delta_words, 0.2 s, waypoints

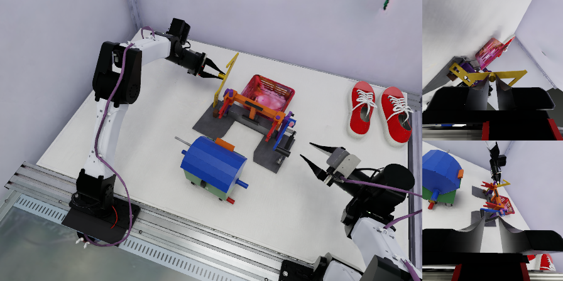R 252 622 356, -72 1 70, 60 -49 63, 35. L 36 704 703, 85 52 -1, 42 -67 62, 15. Camera 800, 1 85 53, 100 -1 0

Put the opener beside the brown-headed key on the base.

R right 0 tipaway 0 open 1 L right 6 up 25 near 8 tipaway 1 cw 2 tipright 4 close 15
